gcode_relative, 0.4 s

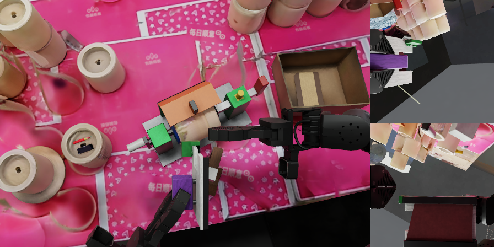R 341 -73 334, 17 98 13, -42 -4 90, 0. L 229 33 365, 62 -74 27, -42 -3 91, 24. Camera 213 28 1021, 24 -6 -97, -25 -97 0

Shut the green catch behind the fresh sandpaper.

T1 G91 G1 X-0.4 Y-6.3 Z-0.9
T2 G91 G1 X0.0 Y0.0 Z0.0 A0.0 B0.0 C0.0 S0.0
